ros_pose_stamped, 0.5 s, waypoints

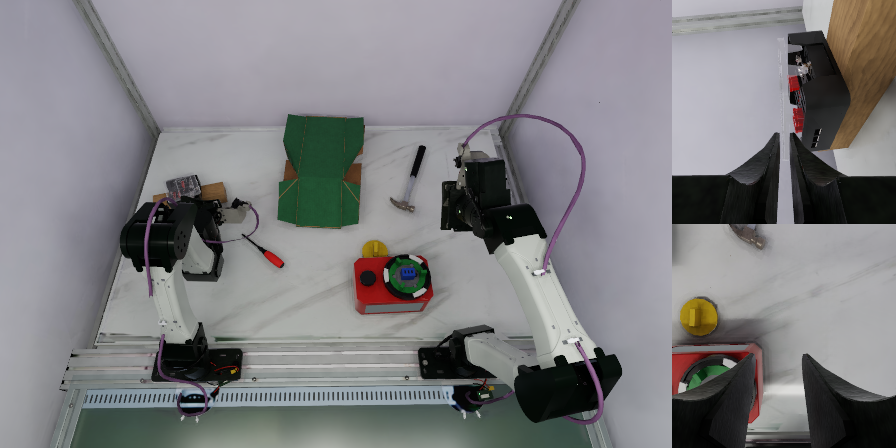R 270 -275 234, 69 0 -72, 1 -100 1, 40. L 418 387 89, 94 33 -12, -12 -2 -99, 9. Camera -184 -6 960, 51 -1 -86, -1 -100 0
right_pose: {position: {x: 0.2699, y: -0.2747, z: 0.2340}, orientation: {x: 0.928, y: 0.006, z: 0.373, w: 0.001}}
right_gripper: {position: 0.0397}
left_pose: {position: {x: 0.4178, y: 0.3867, z: 0.0894}, orientation: {x: -0.607, y: 0.440, z: -0.377, w: 0.544}}
left_gripper: {position: 0.0090}

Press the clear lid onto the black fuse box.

right_pose: {position: {x: 0.2699, y: -0.2747, z: 0.2339}, orientation: {x: 0.928, y: 0.007, z: 0.372, w: 0.001}}
right_gripper: {position: 0.0403}
left_pose: {position: {x: 0.4176, y: 0.3887, z: 0.0885}, orientation: {x: -0.607, y: 0.443, z: -0.373, w: 0.544}}
left_gripper: {position: 0.0093}
